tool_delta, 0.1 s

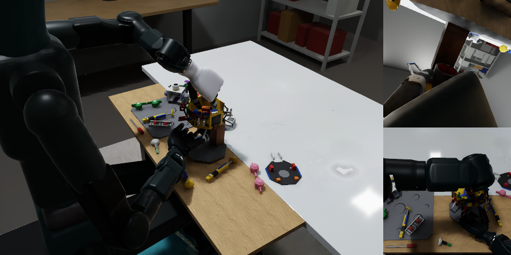R 39 654 890, 76 -1 65, -61 36 71, 42, tips -28 49 215, -21 106 209, -28 67 143, -46 80 131, -69 90 130. L 45 561 891, 9 96 25, 97 -3 -22, 27, tips 7 70 218, 1 117 214, 16 74 153, 34 84 140, 58 94 142. Camera 747, 0 58 81, 100 1 0

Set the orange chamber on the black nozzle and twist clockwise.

R500500500500500500458t500500500i500501500m500500500 L500496502502500500473
